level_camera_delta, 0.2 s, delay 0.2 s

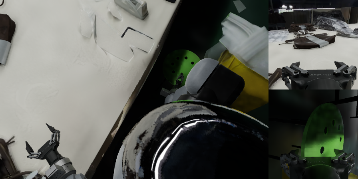R 316 1346 429, 31 63 71, 24 -78 58, 102. L -406 842 38, -68 28 68, 71 2 71, 102. Camera 1013, 0 97 25, 100 0 0

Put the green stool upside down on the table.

R501508507500500500500
